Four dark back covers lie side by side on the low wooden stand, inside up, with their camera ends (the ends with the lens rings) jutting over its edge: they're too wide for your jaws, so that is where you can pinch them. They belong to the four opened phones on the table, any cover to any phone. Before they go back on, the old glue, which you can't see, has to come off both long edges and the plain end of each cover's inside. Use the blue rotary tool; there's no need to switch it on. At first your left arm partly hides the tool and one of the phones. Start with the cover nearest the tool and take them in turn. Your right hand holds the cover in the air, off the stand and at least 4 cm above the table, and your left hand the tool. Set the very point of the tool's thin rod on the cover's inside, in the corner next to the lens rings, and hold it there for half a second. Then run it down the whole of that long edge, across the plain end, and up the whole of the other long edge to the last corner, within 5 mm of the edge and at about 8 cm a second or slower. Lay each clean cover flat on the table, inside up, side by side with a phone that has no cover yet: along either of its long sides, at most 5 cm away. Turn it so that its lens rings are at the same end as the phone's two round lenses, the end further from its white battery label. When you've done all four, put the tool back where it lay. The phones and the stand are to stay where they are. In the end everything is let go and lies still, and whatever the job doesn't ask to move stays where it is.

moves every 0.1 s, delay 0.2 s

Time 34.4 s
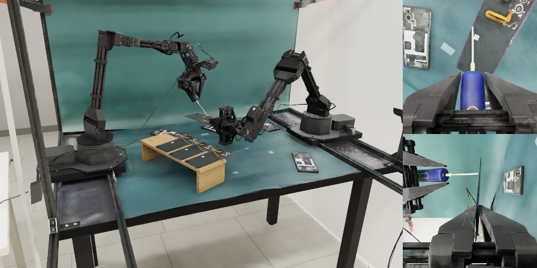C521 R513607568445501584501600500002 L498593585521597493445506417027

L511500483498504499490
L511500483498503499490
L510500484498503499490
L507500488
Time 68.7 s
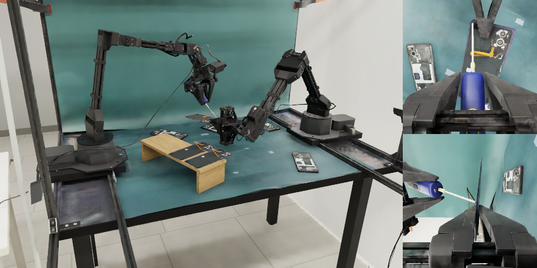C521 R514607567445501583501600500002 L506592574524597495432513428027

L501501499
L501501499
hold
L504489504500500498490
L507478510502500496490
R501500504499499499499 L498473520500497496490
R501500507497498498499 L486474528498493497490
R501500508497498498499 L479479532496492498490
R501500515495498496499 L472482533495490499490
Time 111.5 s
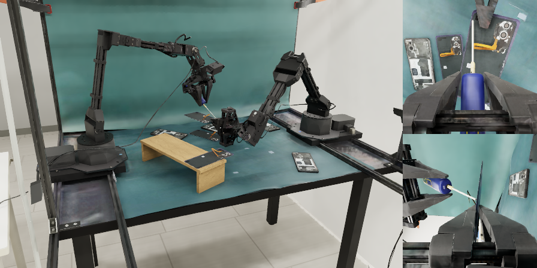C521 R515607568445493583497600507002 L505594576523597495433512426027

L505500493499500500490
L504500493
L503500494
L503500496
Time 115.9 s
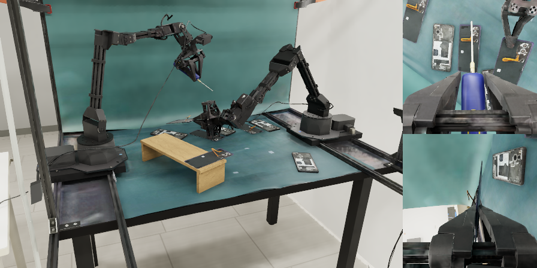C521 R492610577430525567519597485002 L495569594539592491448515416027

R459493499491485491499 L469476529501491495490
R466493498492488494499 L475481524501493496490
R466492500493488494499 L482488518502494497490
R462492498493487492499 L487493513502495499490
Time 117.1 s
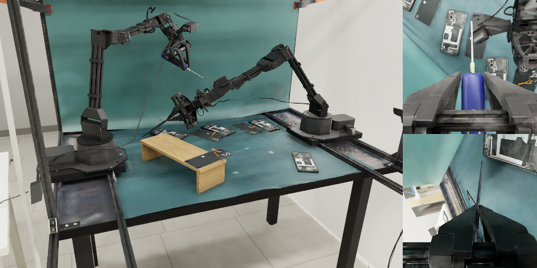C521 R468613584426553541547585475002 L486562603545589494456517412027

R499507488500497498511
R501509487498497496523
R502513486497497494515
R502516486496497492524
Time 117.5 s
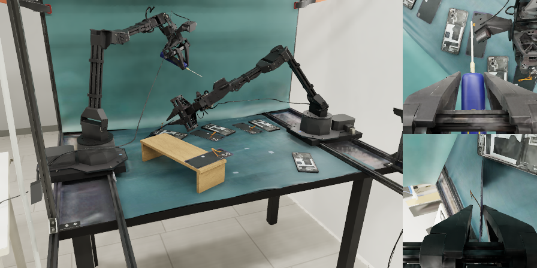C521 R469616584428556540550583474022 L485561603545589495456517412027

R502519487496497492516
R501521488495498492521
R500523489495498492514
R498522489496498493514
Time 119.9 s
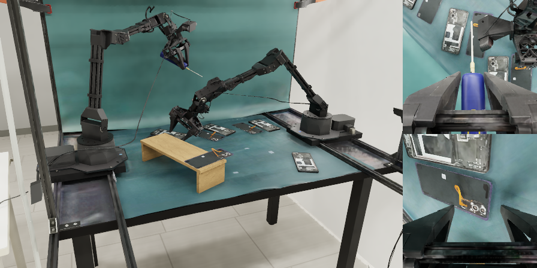C521 R477629577454585525576552462060 L485561603545589495456517412027

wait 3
R502493498501499502500
R505486495502497503500
R512473486503492507496
R517465478504488509500
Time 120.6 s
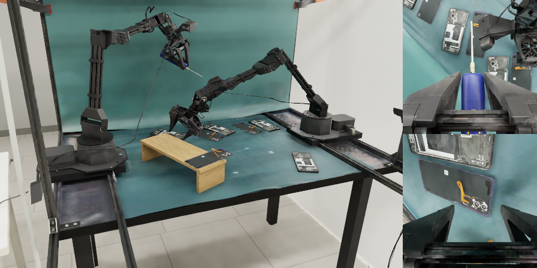C521 R477625577450583525576556466059 L485561603545589495456517412027

R522469471504484512494
R526480468504483513500
R519494479503488508500
R521501479503488508500
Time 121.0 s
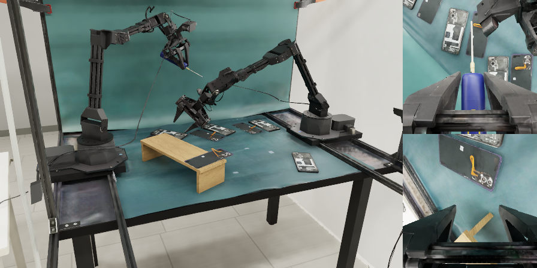C521 R483614569436574520571567479054 L485561603545589495456517412027

R525506477503486510500
R519507482503489507500
R521507476503486507500
R524508477503486509500
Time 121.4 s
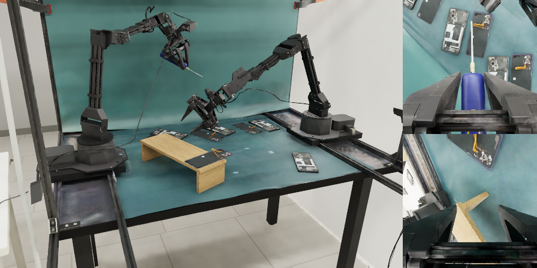C521 R489612561425565511564576490054 L485561603545589495456517412027

R520508481503488506500
R513509488504491502500
R514509487503491504494
R513509490502494504494
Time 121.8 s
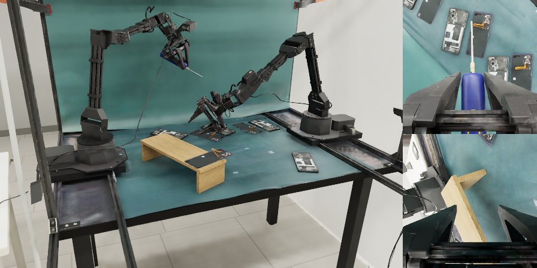C521 R495611554418558502558582498054 L485561603545589495456517412027

R520509481503489507500
R516510485503491505500
R521509480503488508500
R525508476502485511500
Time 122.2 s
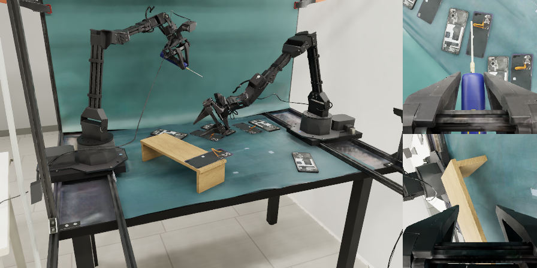C521 R500611548414550492550587503048 L485561603545589495456517412027

R520508482502488508500
R522508478501487509500
R525508476499486511500
R520509482500489508500
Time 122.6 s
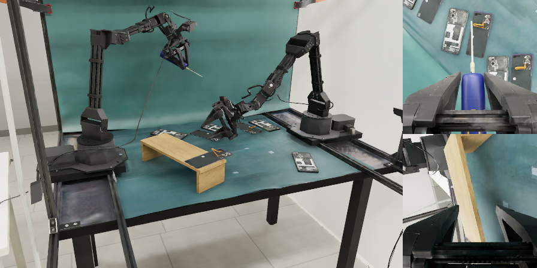C521 R507610541410538479538592508048 L485561603545589495456517412027

R522509478500488508494
R526511476498487509494
R521514482498490506500
R523517479498488506500
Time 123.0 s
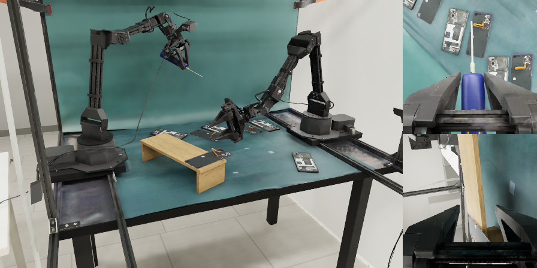C521 R514608533410525464523597510043 L485561603545589495456517412027

R526518478497487507500
R521518484498490505500
R521518483497490504500
R520518485497491503500
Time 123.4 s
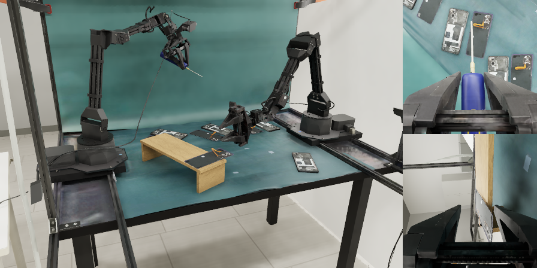C521 R520607526413514452512599508043 L485561603545589495456517412027

R520518485497491503500
R517519489499493502500
R513521491499495500495
R509523492499496499495
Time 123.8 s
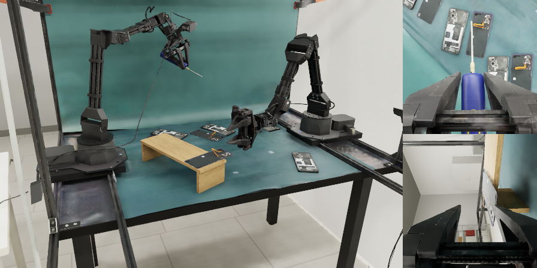C521 R525607520419504442503600504042 L485561603545589495456517412027

R507522493499496499500
R506520494499497500500
R505518494499497500500
R502520495
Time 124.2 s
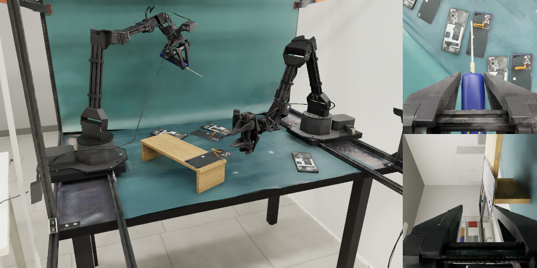C521 R527609517422502438501600502038 L485561603545589495456517412027

R500521496
R499520498
R499518499
R501516500
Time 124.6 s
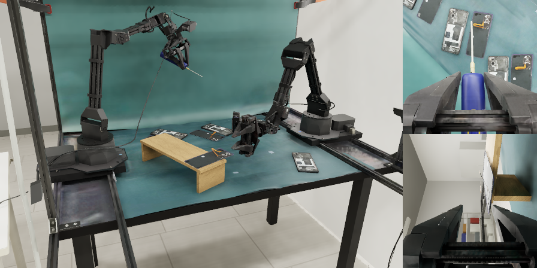C521 R527611515423500436499600501038 L485561603545589495456517412027

R501516502
R502516502501501497500
R502516502501501497500
R502516502501501497500
R501511501
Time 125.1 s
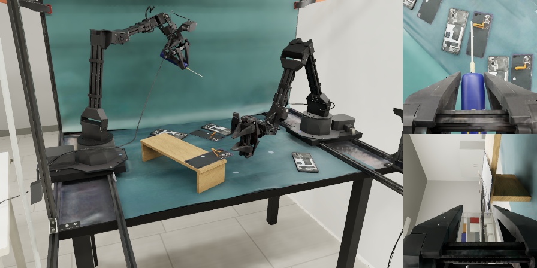C521 R527612515423501436500600502038 L485561603545589495456517412027

R500507502
R501504501
hold
hold
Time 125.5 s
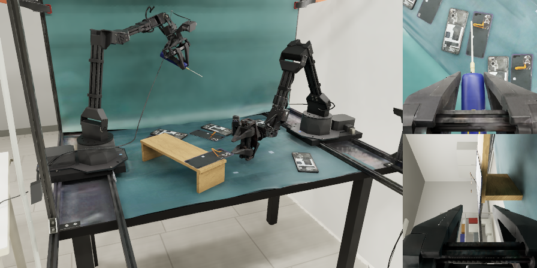C521 R527614515423502437501600502038 L485561603545589495456517412027

hold
R497501498
R494501495
R487500489
R484500486
R486499488
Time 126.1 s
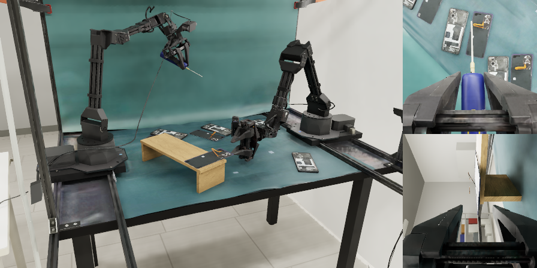C521 R525615513423503437502600502038 L485561603545589495456517412027

R488499489
R489499490
R490499491
R491498492
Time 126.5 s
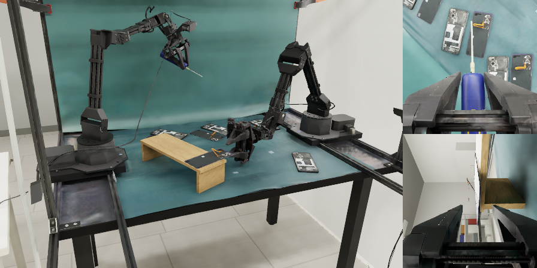C521 R521615510423503437502600502038 L485561603545589495456517412027

R492498493
R493498493
R492497494
R492497494
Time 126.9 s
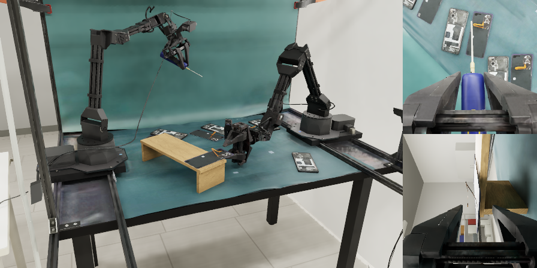C521 R518616507423503437502600502038 L485561603545589495456517412027

R495497495499500501462
R497498497500500501462
R498497498500500501476
R498496498
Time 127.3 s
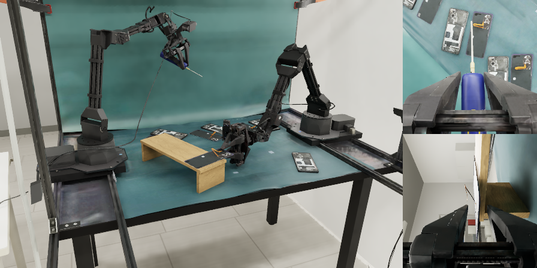C521 R517616506422503437502600502003 L485561603545589495456517412027

R498496499
R498496499
R499497499
R499497499
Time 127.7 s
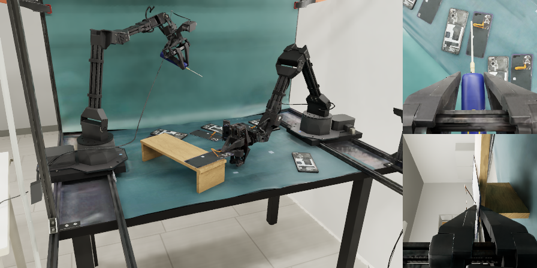C521 R517616506422503437502600502002 L485561603545589495456517412027

R499498499
R500498499
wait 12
R501494501498500501499 L496506497498500502490
R502489502497500502499 L492512493495500504490
R503482507496502504499 L484522488490500507490
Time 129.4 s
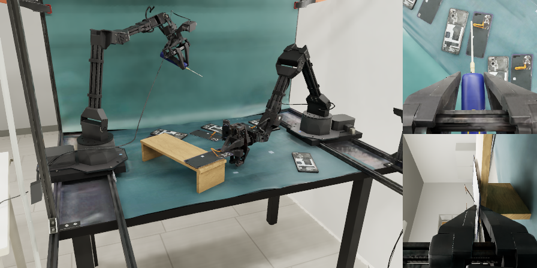C521 R517615506422501437500600502002 L485562603544589494456516412027

R504478511496505504499 L478529484486500509490
R504484510498505503499 L481525487488499507490
R503491515499509501499 L479524486488499507490
R502497521500515500499 L477527481486499508490
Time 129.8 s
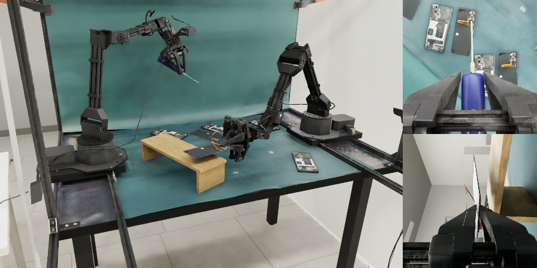C521 R517608508420495440496600498002 L480568598538591484454503411027

R501499518500513499499 L481520484488500507490
R501501521500515499499 L484515487491500505490
R499502526500518498499 L486513488492499505490
R499503530500522498499 L490510492494499504490
